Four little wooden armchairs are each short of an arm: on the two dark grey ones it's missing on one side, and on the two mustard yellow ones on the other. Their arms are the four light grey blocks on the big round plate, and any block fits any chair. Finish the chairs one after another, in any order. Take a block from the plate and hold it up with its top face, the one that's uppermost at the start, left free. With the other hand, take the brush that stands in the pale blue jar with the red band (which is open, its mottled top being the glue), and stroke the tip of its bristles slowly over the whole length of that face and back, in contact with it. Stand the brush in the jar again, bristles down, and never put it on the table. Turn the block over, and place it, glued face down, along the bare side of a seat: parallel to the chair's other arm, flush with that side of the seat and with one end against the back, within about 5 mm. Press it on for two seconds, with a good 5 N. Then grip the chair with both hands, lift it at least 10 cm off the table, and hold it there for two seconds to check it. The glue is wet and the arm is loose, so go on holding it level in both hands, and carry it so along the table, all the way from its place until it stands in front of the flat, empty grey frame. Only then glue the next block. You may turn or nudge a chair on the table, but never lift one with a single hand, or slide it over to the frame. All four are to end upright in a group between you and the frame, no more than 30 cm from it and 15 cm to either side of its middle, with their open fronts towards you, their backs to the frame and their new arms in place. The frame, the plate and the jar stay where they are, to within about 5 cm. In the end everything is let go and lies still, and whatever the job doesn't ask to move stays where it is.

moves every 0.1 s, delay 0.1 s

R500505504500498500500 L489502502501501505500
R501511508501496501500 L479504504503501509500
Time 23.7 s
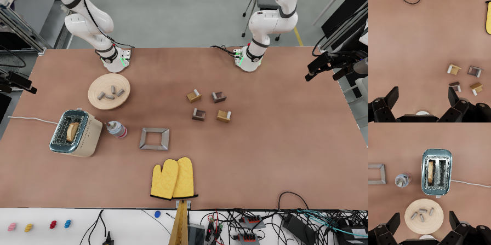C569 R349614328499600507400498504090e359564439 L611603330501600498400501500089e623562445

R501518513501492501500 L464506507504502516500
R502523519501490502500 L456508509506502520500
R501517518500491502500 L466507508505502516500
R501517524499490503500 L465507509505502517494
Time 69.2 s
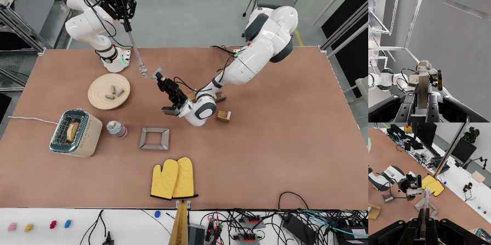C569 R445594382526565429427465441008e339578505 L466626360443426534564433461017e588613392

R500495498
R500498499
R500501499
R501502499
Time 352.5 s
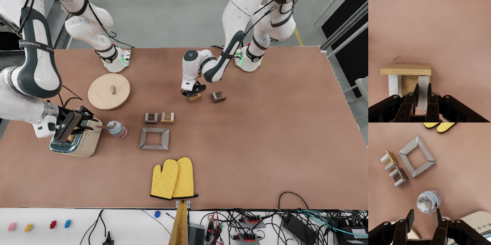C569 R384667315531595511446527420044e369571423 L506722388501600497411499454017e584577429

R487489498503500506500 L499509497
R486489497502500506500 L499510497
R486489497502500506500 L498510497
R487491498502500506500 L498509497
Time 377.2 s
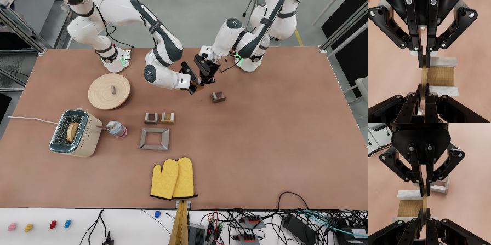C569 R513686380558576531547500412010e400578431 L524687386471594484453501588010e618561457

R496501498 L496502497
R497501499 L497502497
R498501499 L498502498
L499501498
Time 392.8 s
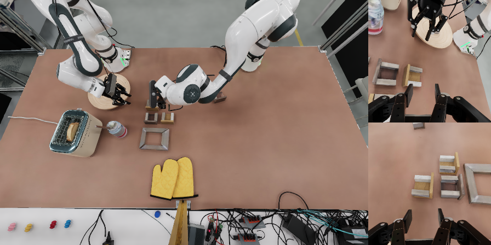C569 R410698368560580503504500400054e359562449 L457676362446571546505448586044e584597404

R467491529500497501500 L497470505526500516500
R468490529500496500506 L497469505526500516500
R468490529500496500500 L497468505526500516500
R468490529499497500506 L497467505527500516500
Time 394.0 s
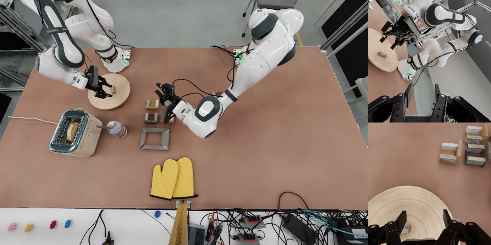C569 R378701385549586513517505402072e350562463 L462654362430501572530410530044e594614389

R472493526498496501500 L500465500528498514500
R473493526498496501506 L501465500529498514500
R473494526497495501500 L503466501529498514500
R473496526497495501506 L504467502529498513500
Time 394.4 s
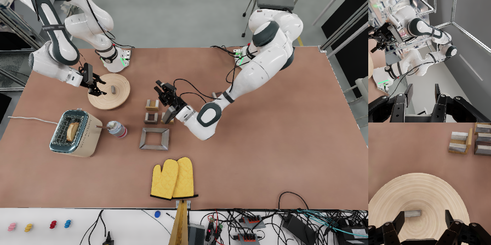C569 R367701391545588516520507402078e349562468 L462645360431475568541409508044e596620386

R474498526497495500500 L505469503529499513500
R484497521496496499500 L503477504522499509500
R491502519496496499500 L503477504521499509500
R497507518496496499500 L503477504521499508500
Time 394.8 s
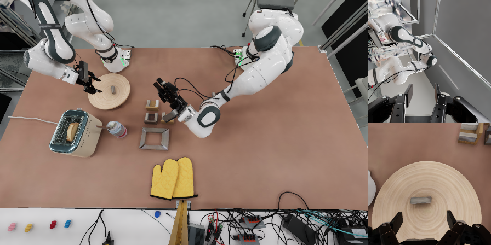C569 R358702396542589517522508403083e349562471 L464638359434453559551415489044e598624384

R500508517497496499500 L503478504519499508500
R503510513496497499500 L503481504519499507500
R505510510496497499500 L503483504518499507500
R506511508496498500500 L503485503517499506500
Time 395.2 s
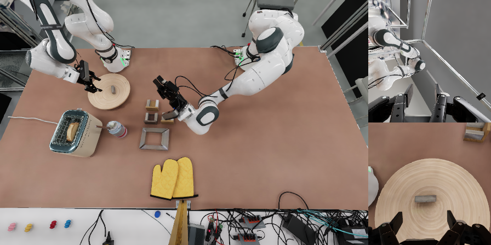C569 R357705399542589518524508403083e348563471 L465633359438441551557421477044e600625383

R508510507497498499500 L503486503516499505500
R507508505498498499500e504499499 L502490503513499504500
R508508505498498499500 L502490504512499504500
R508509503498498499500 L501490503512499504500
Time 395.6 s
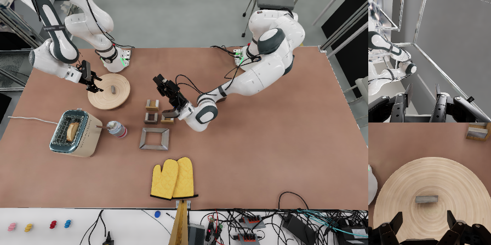C569 R358707400541589517524508403083e348563471 L466629359440433544560426469044e601626383

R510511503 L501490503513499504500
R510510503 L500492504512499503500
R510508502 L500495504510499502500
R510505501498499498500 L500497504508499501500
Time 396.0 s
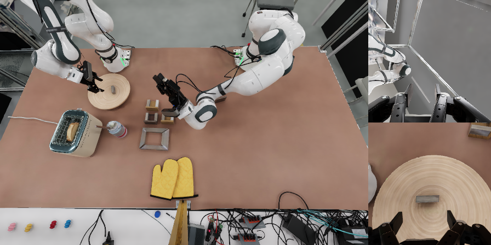C569 R358709401540590518525508404083e349562469 L466627359443428540562430465044e601626382

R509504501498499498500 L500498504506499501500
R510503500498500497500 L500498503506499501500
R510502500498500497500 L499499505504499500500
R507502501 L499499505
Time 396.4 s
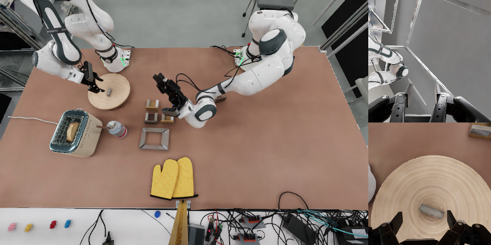C569 R359710401541590517525507404083e349562468 L466627358443426536563433461044e602626382

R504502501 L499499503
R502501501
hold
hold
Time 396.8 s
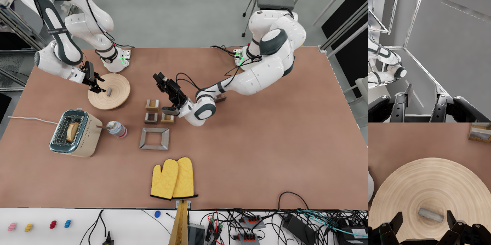C569 R360710401542589517526506404083e349562468 L467627359444425534564434460044e602626382

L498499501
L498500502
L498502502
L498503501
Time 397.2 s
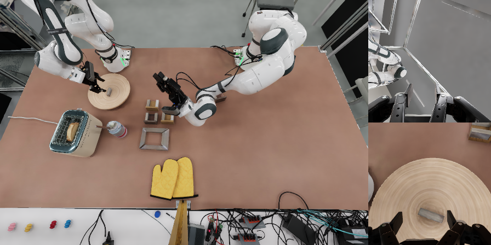C569 R360710401542589517526506404083e349562468 L467625359443425535564434461044e603625382

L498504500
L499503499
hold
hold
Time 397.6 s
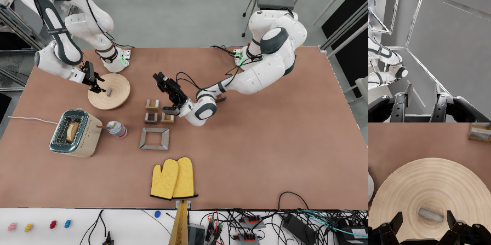C569 R360710401542589517526506404083e349562468 L466626359443426535563433461044e602624383

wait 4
Le489491505
Le479482511
L499499503e470474517
L499498506e464470522
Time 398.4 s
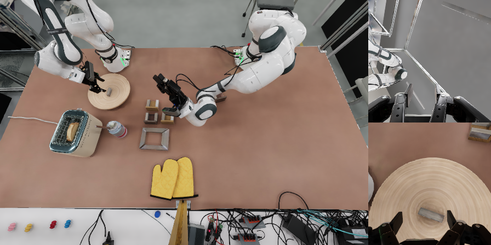C569 R360710401542589516526506404083e349562468 L467627358442425533564434461044e600622384

L499496506e462472525
L500496504e462476526
L501499502e462482527
L503502500e462487528
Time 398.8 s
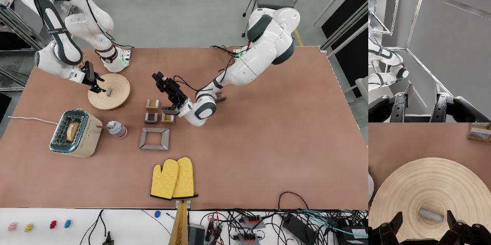C569 R360710401542589516526506404083e349562468 L465626360442427535563432463044e589614391

L503504500e461492529
L502504500
L501501502
L501496501
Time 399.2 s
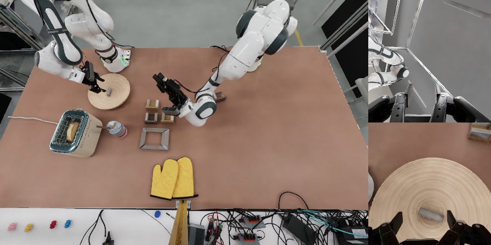C569 R360710401542589516526506404083e349562468 L466628360442427535562432462044e580611398

L502494498
L502495497
L500496499
L498498502
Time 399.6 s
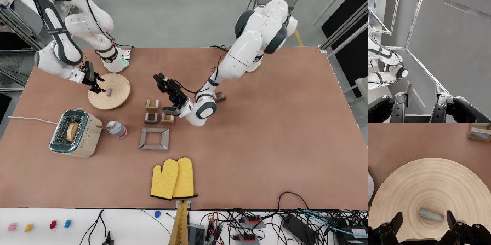C569 R360710401542589516526506404083e349562468 L467627359442426535563433461044e579610399

L498499503
L498500502
hold
hold
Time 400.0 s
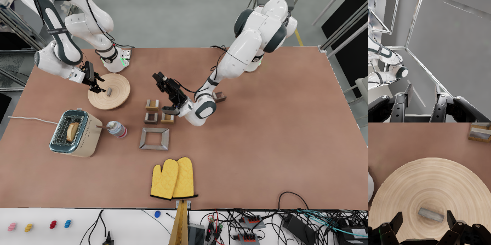C569 R360710401542589516526506404083e349562468 L466626360443426535563433461044e578610400

L501501499
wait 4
R498502499500504500500
R497505498500508499500
R494511496500514498500
R491517495500519498500
R489523497500521498500
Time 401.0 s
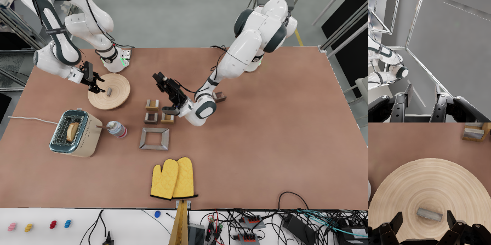C569 R360710400545588512518505402083e349562468 L466626360442426535563433461044e578610400

R489526499501520499500
R493528502502514500500
R498528502502509501500
R499524503502505502500
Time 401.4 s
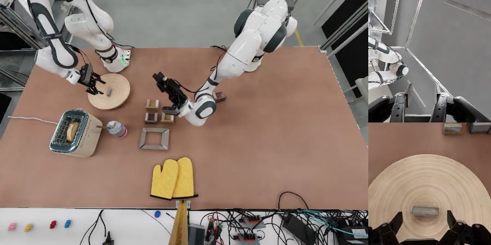C569 R358715398551586502499503400083e348562463 L466626360442426535563433461044e578610400

R500523504503502503500
R500521504502501503500
R500519503502500503500
R499518503502500503500
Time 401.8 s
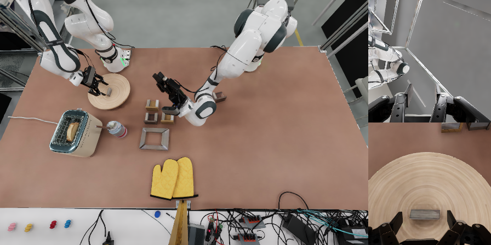C569 R360719399551586501495504400083e349562457 L466626360442426535563433461044e578610400

R498518502502500503500
R497517501501499504500
R495517501501499504500
R494514501502499504500
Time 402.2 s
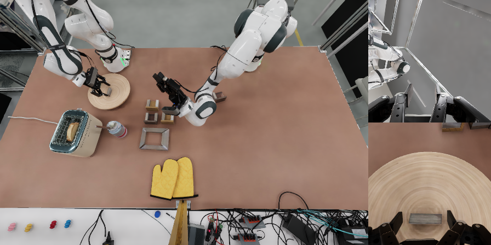C569 R362722399552586501495504400083e350562452 L466626360442426535563433461044e578610400

R493512501502500504500
R492509500501500504492
R492508500501500503492
R493508500501500503492
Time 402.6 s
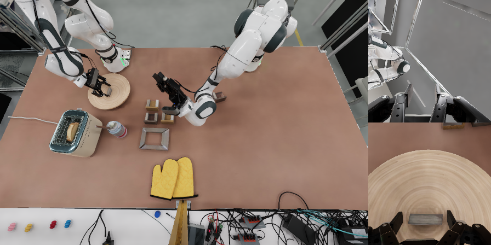C569 R362723399551586502496504400078e352562449 L466626360443426535563433461044e578610400

R493507500501500503500
R493507501501500503500
R495506501
R497504501
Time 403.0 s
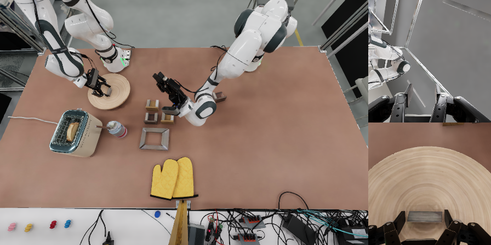C569 R361724399549587502495505400074e352563448 L466626360443426535563433461044e578610400

hold
hold
R501498499
R502498499499500499460
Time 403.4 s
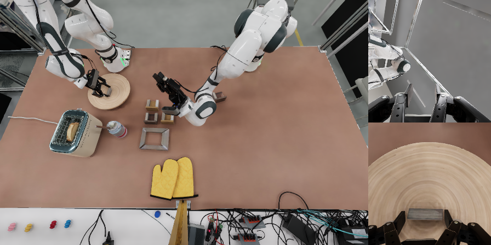C569 R360725399548588503496506400074e353563446 L466626360443426535563433461044e578610400

R502498499499500499460
R502498500499500499460
R502498500500500499460
R502498500500500499460
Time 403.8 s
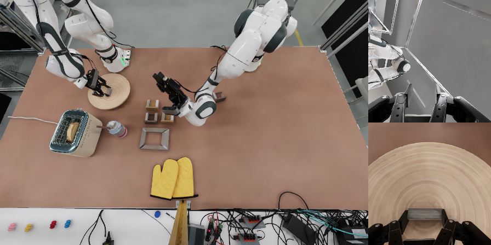C569 R360725399548588502496505400063e353563446 L466626360443426535563433461044e578610400

R502498500500500499460
R502498500
R502498500
R502498500
R501498500
R501498500
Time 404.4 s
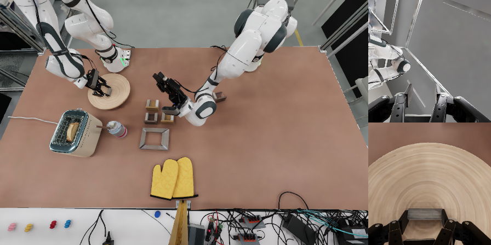C569 R360725399549587503496505400063e353563446 L466626360443426535563433461044e578610400

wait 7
R500486500
R500473500
R505460498
R512450496497504498490
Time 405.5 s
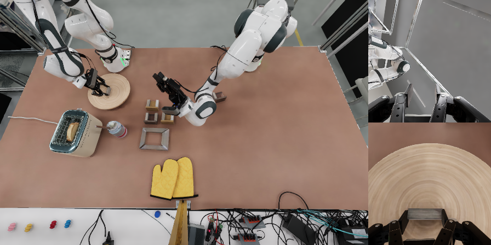C569 R359722400548588506498508400063e351563451 L466626360443426535563433461044e578610400

R518446496496504497490
R525449496495505496490
R529453496496505495490
R532458496497505495490
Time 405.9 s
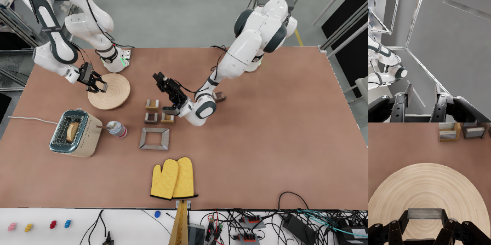C569 R362707397552586501495505400063e348563474 L466626360443426535563433461044e578610400

R525471500498503497490
R527474499499504497490
R529475498499504496490
R535472496499505495490
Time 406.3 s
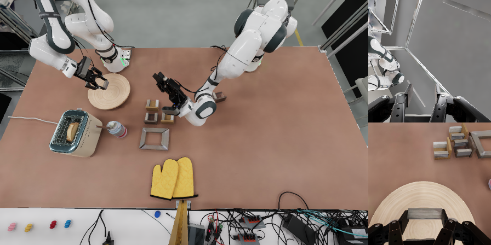C569 R369696394556583496491501400063e348567489 L466626360443426535563433461044e578610400

R530477496499505495490
R534474494499505494490e506510524
R534473494499506493490e507511524
R539469492499507492490
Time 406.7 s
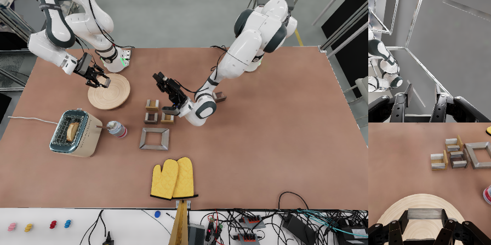C569 R377689392559580493489500401063e349570496 L466626360443426535563433461044e578610400

R534474494499506493490
R535473494499506493490
R538471493499506492490
R542468492499507491490
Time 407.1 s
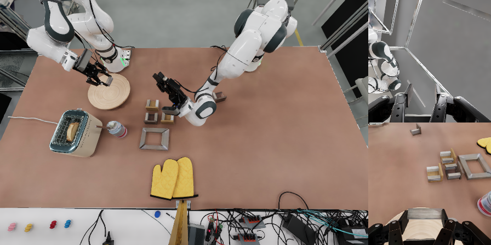C569 R384680389563577488484498401063e350573502 L466626360443426535563433461044e578610400

R536474494499505493490
R538473494499505493490
R539471493499506492490
R543468491499506491490
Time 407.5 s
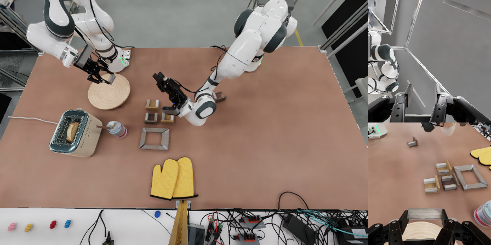C569 R392672387567572484480498402063e349576507 L466626360443426535563433461044e578610400

R535474492499506493490e495507509
R535473491499506493490e495506507
R536471489499506493490
R539467487499507492490
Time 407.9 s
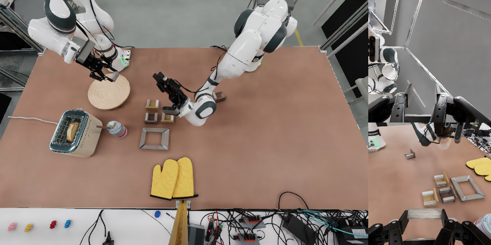C569 R401664385571567480475497403063e347579510 L466626360443426535563433461044e578610400

R534472490499505494490
R536471490499505493490
R537469490499506492490
R541466488499507491490e493498496
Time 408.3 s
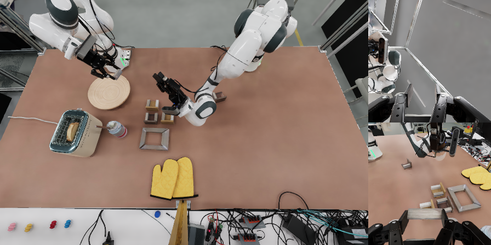C569 R409656382574562475471496404063e345580511 L466626360443426535563433461044e578610400

R534473491500505493490e497497495
R535473491500505494490
R536471490500506493490
R540467488500506492490
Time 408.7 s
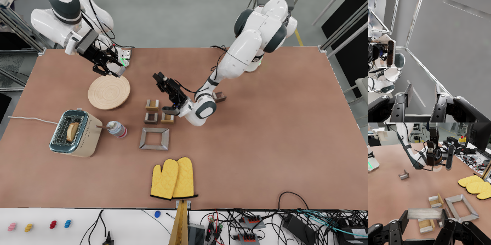C569 R417647379577557470467495406063e344580511 L466626360443426535563433461044e578610400

R535474491501505493490
R536474491501505493490
R537474489501505492490
R542472487501506492490
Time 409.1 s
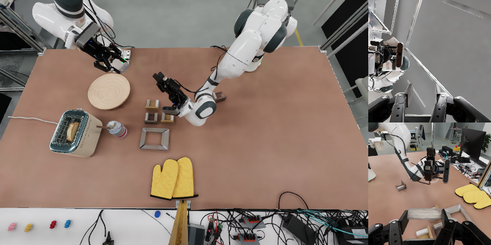C569 R425637376579551465462494408063e342580510 L466626360443426535563433461044e578610400

R536480489502505494490
R538481488502505494490
R540481486502505494490
R544478483502505493490
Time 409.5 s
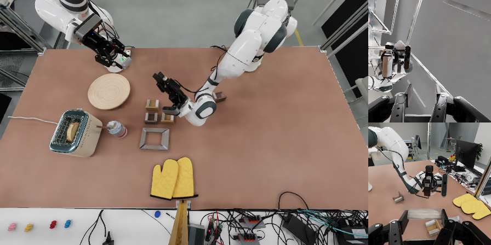C569 R432627375580543459458494410063e341580509 L466626360443426535563433461044e578610400

R539486485503504495490
R541487483503504496490
R543487481502504495490
R548483480502505494490
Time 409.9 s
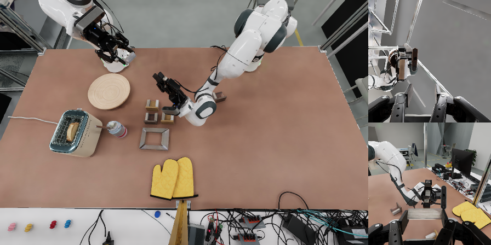C569 R440619372581537455453496412063e341577506 L466626360442426535563433461044e578610400

R542490483502503496490
R544502481502503497490
R544512479502503497490
R544518478502502498490
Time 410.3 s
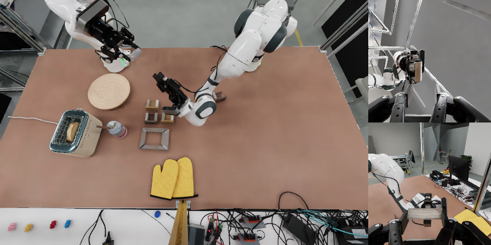C569 R448611369582531452450498414063e345573501 L466626360442426535563433461044e578610400

R542521479503502499490
R535520482503502500490
R529521484503502501490
R524523486503501501490
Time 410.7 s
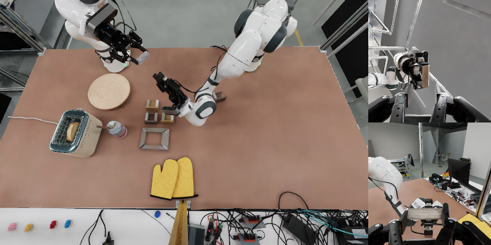C569 R456612366582529451449498414063e349569494 L466626360442426535563433461044e578610400

R521523487503501501490
R519524488503501501490
R519524489503501501490
R519524490503501501490
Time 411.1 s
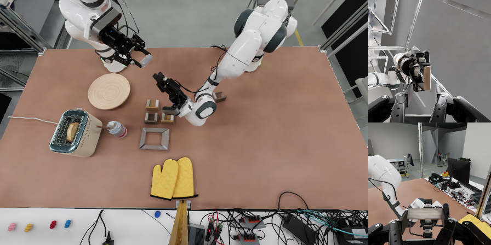C569 R459615364582529450449498414063e352567491 L466626360442426535563433461044e578610400

R520524490503501501490
R519522491503501501490
R517520492503501501490
R515518493503501501490
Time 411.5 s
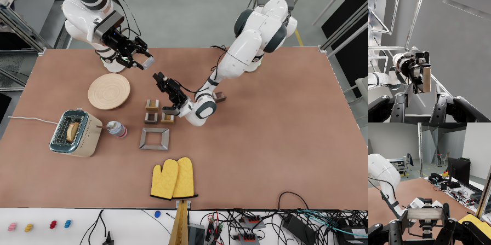C569 R460616363582529450448498414063e354566489 L466626360442426535563433461044e578610400

R514517494503501501490
R513517494503501501490
R513517494503501501490
R512517494503501501490
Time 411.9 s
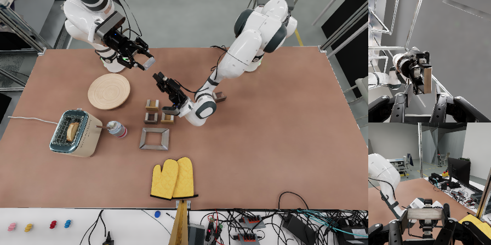C569 R461617362582529450448498414063e355566488 L466626360442426535563433461044e578610400

R508516494503500501490
R505512495
R501506497
hold
